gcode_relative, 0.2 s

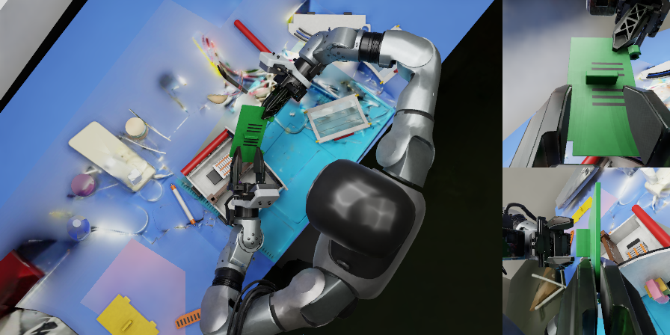R 268 -107 185, 17 96 -24, 64 -29 -71, 3. L 253 -26 175, 51 -85 14, -72 -51 -47, 38. Camera 130 154 1206, 10 -15 -98, -84 -55 0

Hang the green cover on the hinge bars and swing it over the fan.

T1 G91 G1 X0.0 Y0.0 Z0.0 A0.0 B0.0 C0.0 S0.0
T2 G91 G1 X-2.8 Y12.1 Z1.7 A-1.2 B0.4 C0.2 S38.2
